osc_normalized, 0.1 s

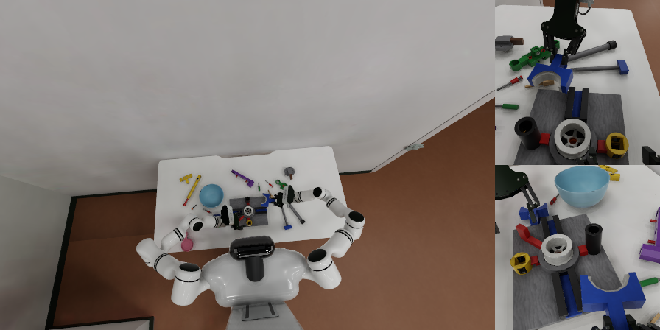R 333 -158 92, 11 62 -78, 97 -22 -4, 18. L 232 41 116, 6 -65 -75, -100 -9 0, 57. Camera 74 11 1396, 36 -2 -93, -10 -100 -1

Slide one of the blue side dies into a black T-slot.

[-0.049, 0.002, 0.007, 0.027, -0.025, 0.068, 1.00, 0.000, 0.000, 0.000, 0.000, 0.000, 0.000, -1.00]
